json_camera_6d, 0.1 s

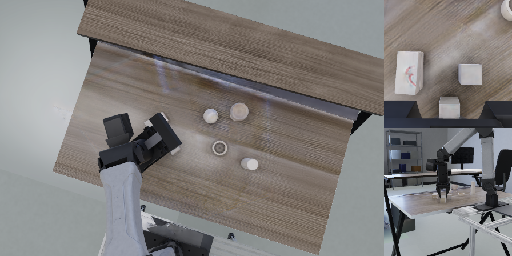R -131 73 820, 27 -9 96, 58 81 -8, 26. Camera 848, 0 -9 -100
{"arm": {"position": [-0.131, 0.073, 0.820], "rotation": [0.768, -0.579, -0.275, 0.581, 0.810, -0.084], "gripper": 0.026}}

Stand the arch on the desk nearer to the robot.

{"arm": {"position": [-0.131, 0.072, 0.818], "rotation": [0.768, -0.577, -0.280, 0.580, 0.811, -0.079], "gripper": 0.000}}
